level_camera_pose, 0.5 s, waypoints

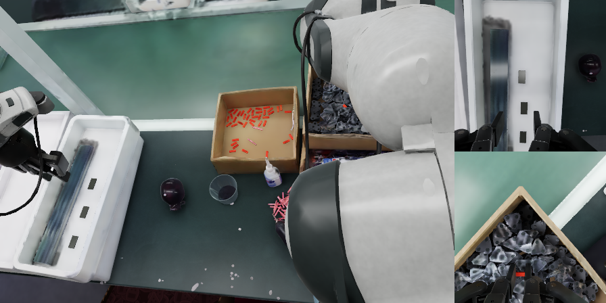R 137 752 529, 0 100 1, 56 1 -83, 16. L -528 647 355, 0 100 0, 98 0 -18, 40. Camera 866, -22 85 48, 97 25 0
R534688382500600501556501417016 L368662339500600500598500482040

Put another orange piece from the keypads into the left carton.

R534677382500600501556501417000
